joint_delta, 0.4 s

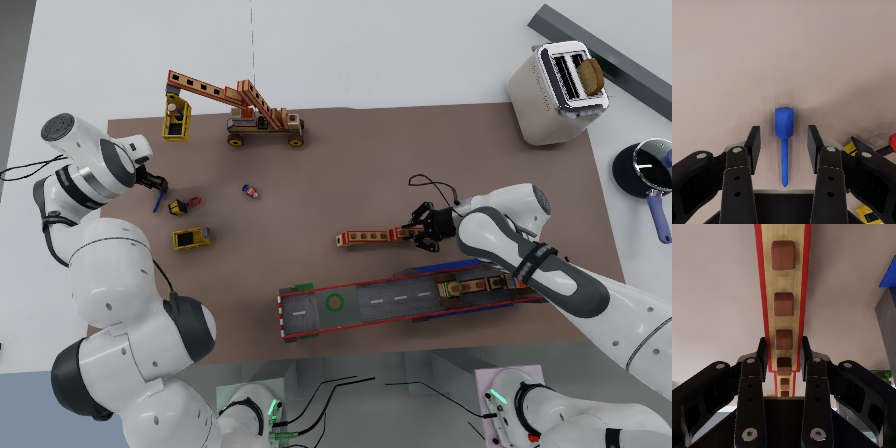R joints 11 6 13 -129 52 138 74, 490 -78 77, 1 60 -80, -100 -2 -2, 31. L joints -5 39 28 -81 -20 115 48, 675 657 43, 0 -1 -100, -32 -95 1, 43. Camera 324 140 934, 23 -2 -97, -5 -100 1

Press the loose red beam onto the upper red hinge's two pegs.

R505505501502477506524469 L500500500500500500500501
